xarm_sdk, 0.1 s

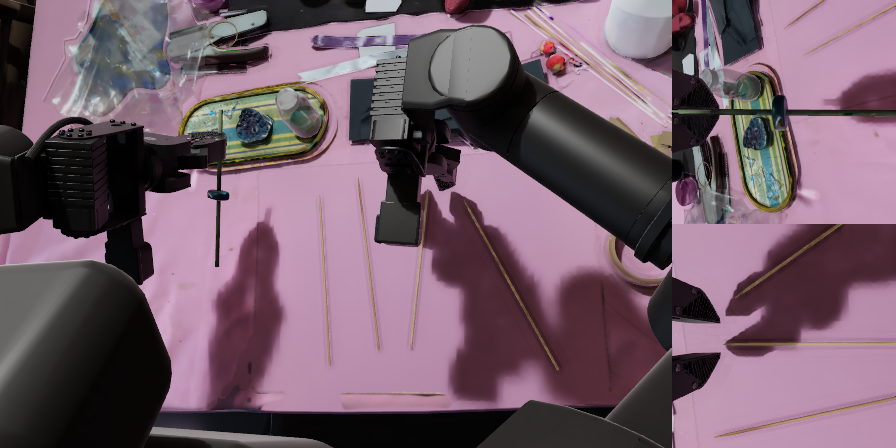R 360 -92 46, 0 0 -100, 7 100 0, 28. L 374 159 169, 46 -11 -88, 18 98 -3, 5. Camera 113 -213 894, 21 27 -94, 6 -96 -26
right.set_servo_cartesian([359.5, -91.9, 46.4, -179.7, -0.1, 175.9])
right.set_gripper_position(223)
left.set_servo_cartesian([374.4, 158.9, 168.8, -178.3, 28.4, 170.3])
left.set_gripper_position(38)

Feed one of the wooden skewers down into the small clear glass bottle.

right.set_servo_cartesian([359.4, -91.6, 46.5, -179.8, -0.1, 175.9])
right.set_gripper_position(215)
left.set_servo_cartesian([401.4, 140.0, 208.9, -177.8, 38.5, 169.1])
left.set_gripper_position(0)
